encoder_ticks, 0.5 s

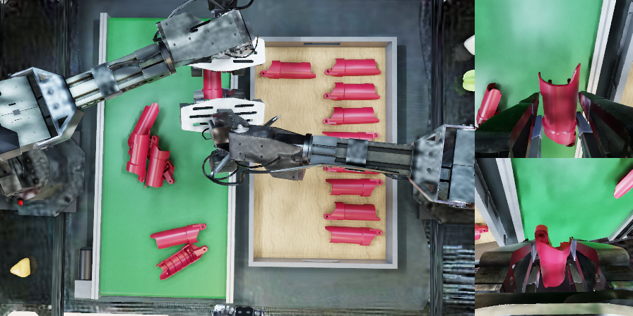R joints -7 27 -12 -32 56 -84, 158 71 129, 48 29 -83, -10 96 28, 40. L joints 25 29 -24 7 96 -71, 205 70 148, 4 23 -97, 8 -97 -23, 37. Camera 10 -1 885, 3 3 -100, 2 -100 -3
1969,2351,1911,1680,2690,1093,40,2335,2375,1777,2132,3141,1242,37

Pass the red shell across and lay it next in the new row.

1976,2358,1916,1678,2688,1110,0,2342,2378,1748,2130,3162,1251,64
